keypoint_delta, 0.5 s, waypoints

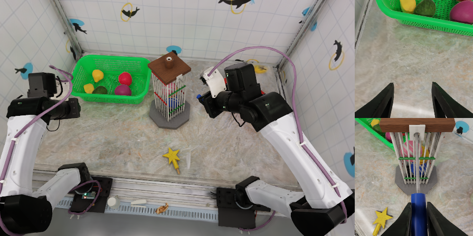R 97 531 400, -48 66 57, 77 0 64, 15. L -371 630 418, -7 83 56, 99 0 13, 40. Camera 829, 2 85 52, 100 -2 0

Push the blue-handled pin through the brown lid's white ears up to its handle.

R469501532507496511496496500 L500500500496500500505500501
